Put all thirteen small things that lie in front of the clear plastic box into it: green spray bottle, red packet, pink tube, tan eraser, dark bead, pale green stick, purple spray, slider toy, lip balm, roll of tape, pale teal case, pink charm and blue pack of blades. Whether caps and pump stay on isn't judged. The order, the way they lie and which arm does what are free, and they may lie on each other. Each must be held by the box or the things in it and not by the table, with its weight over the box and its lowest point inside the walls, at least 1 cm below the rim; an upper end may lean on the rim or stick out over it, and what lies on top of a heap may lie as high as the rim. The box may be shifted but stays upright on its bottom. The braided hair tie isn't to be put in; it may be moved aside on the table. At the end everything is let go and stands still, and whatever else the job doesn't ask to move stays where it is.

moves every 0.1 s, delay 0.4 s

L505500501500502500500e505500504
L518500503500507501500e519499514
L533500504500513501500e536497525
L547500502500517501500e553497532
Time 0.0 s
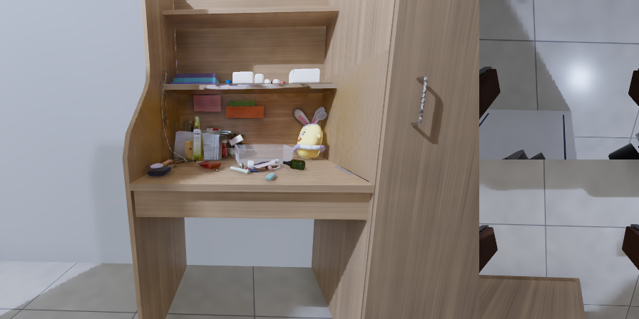C511 R636568281503600499400503501075e647484199 L378581317502600499499499400074e332574322 E500510

L557500498500521502500e567497534
L563501493500524503500e578497531
L565501487500525502500e583498525
L562502481500524502500e583499517
L555502478500522502500e578499509
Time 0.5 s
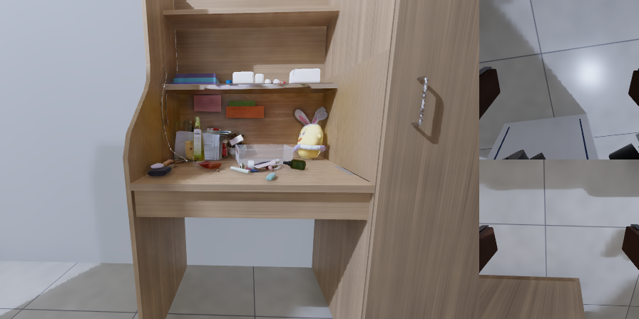C511 R636568281503600499400503501075e647484199 L398581317500600499473499404074e353573332 E500510

L545502478500519502500e567500502
L534502481500515502500e551500498
L520501488499509501500e530500498
L507500495e511501499
hold
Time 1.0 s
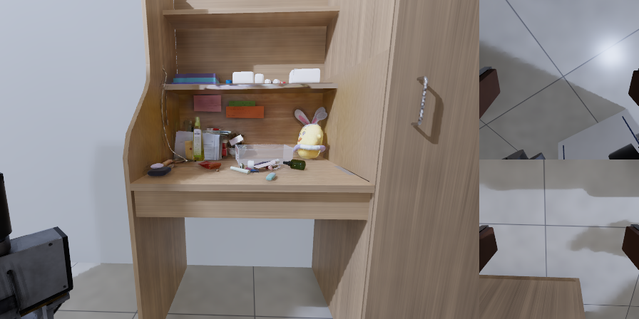C511 R636568281503600499400503501075e647484199 L429582307495600501435498424074e391572341 E500510

hold
hold
hold
R501496501500502500500e498499501
R502486505499507501500e493495505
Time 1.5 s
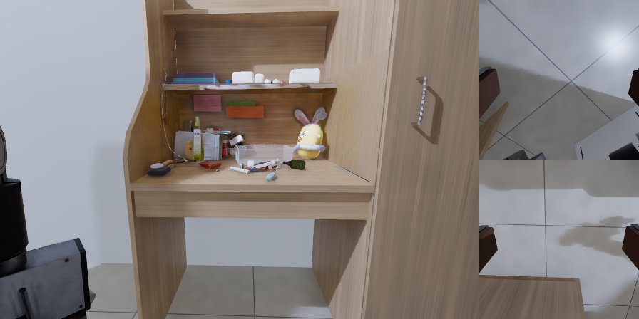C511 R636568281503600499400503501075e646483200 L434582304494600501429496430074e402572340 E500510

R504474511499512501500e487490510
R506464515499517501500e482487514
R507457517500520502500e478485517
R507452519500521501500e475485519
R507449519500521500500e474485522
R505450517501520500500e474487522
R503454515501518499500e475489520
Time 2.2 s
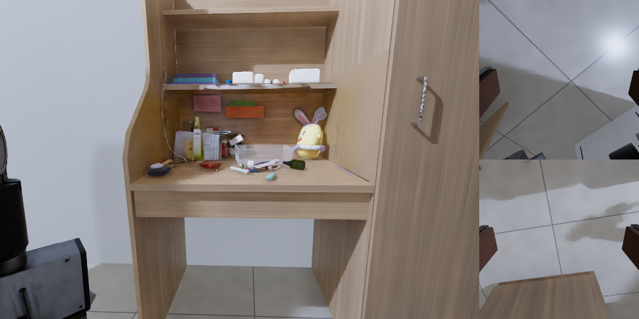C511 R639552287499600498404500526075e640479205 L434582304494600501429496430074e403572340 E500510

R501461513502514499500e478491518
R500471509502510499500e484494513
R500483505501506499500e491497508
R499494502e496499504
hold
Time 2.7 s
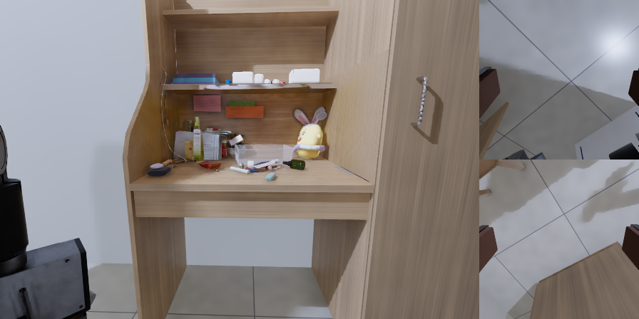C511 R641526296499600499419500558075e628472215 L434582304494600501429496430074e403572340 E500510

hold
hold
hold
B505501505
B510502510
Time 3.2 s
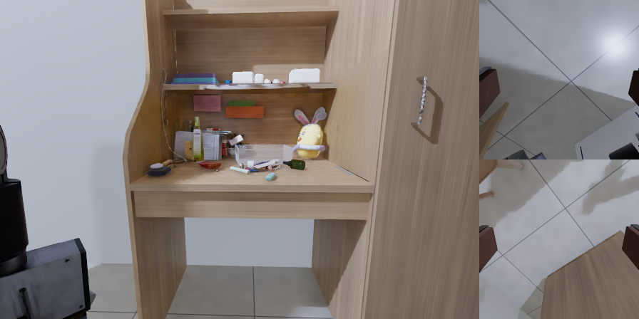C511 R641521297500600500422500563075e624471219 L434582304494600501429496430074e402572341 E500510

B515502514
B518503516
B520503517
B520504518
B520504518
B520504518
B520504518
B520504518
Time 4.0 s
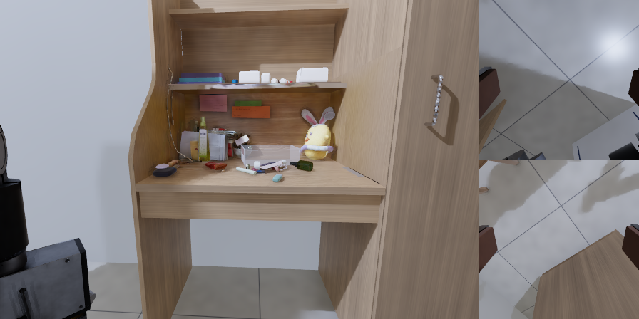C511 R638524299500600500421500562075e622474220 L431585303494600501430496429074e399574339 E500510

B520504518
B520504518
B520505518
B520505518
B520505518
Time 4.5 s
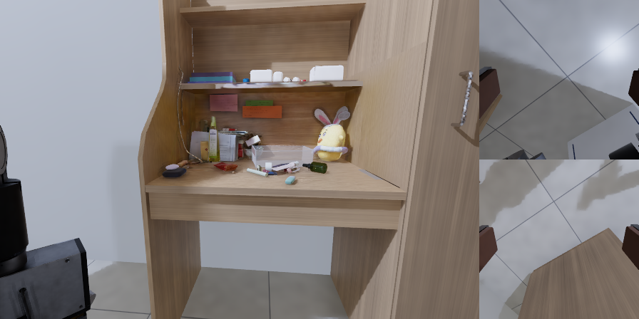C510 R641518300500600500423500563075e624468221 L435579309494600501428496430074e403569345 E500510

B520504518
B520504518
B520504518
B520504518
B520504518
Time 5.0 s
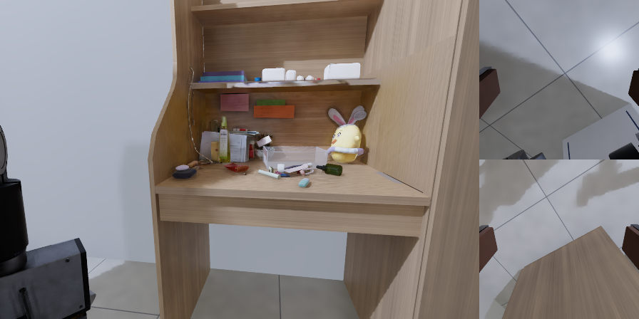C511 R639521299500600500422500563075e622471220 L432582306494600501429496430074e400571343 E500510

B521504518
B521504519
B521504519
B520504518
B520504518
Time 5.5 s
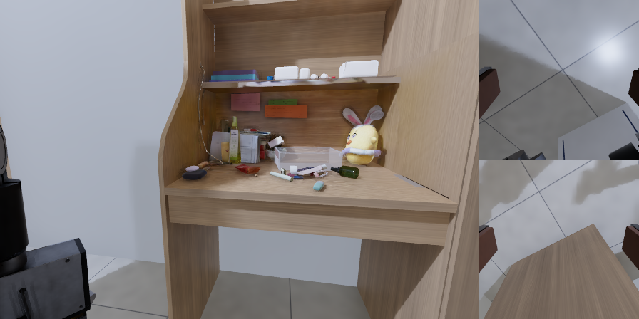C510 R640523298500600500422500563075e623473220 L434584305494600501429496430074e402574342 E500510

B520504518
B520504518
B520504519
B520504518
B520504518
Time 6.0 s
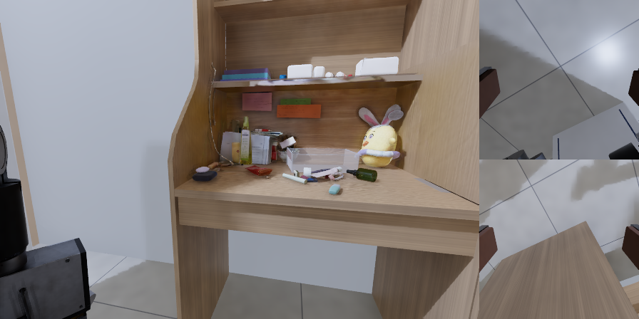C511 R640523298500600500422500563075e623473219 L433584305494600501429496430074e401574341 E500510

B521504518
B521504518
B521504518
B521504519
B520504519
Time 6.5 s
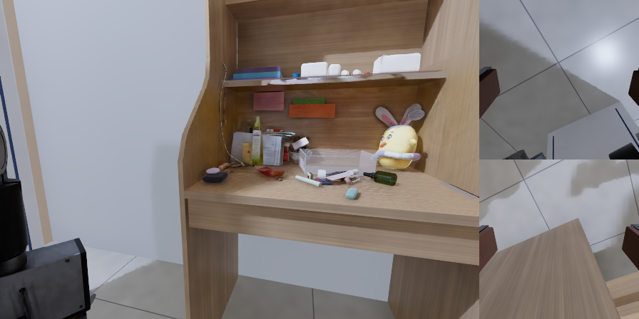C510 R634523302500600500422500563075e617473223 L428584309494600501429496430074e396573346 E500510

B520504518
B520504518
B520504518
B520504518
B521504518
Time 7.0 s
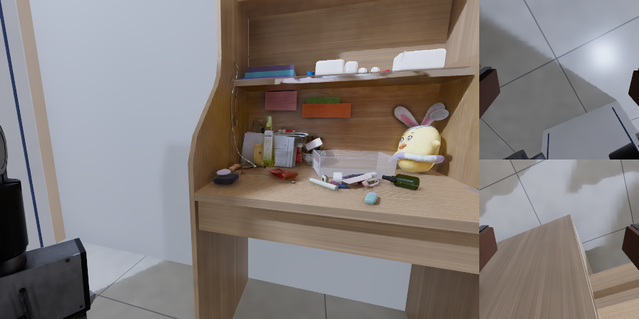C511 R641522300500600500422500563075e623472221 L434583307494600501429496430074e402573344 E500510

B521504518
B521504518
B521504518
B520504519
B520504518
